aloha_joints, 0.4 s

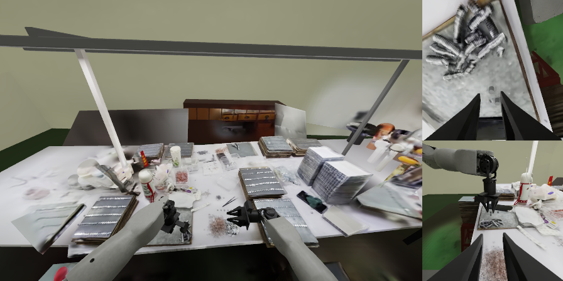R joints -13 -21 21 71 -24 13 78, 539 -56 139, 0 100 -1, 100 0 0, 28. L joints 21 39 -41 -89 -46 8 82, 525 248 40, 0 0 -100, -93 37 0, 29. Torso joints -206. Base. Camera 150 57 828, 86 -2 -52, -1 -100 2
[0.364, 0.689, -0.718, -1.552, -0.804, 0.144, 1.426, 0.32, -0.223, -0.370, 0.373, 1.239, -0.421, 0.224, 1.360, 0.31, -0.206, 0.000, 0.000, 0.000]

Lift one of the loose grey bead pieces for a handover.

[0.369, 0.692, -0.735, -1.527, -0.795, 0.133, 1.399, 0.32, -0.223, -0.370, 0.373, 1.239, -0.421, 0.224, 1.360, 0.31, -0.206, 0.000, 0.000, 0.000]
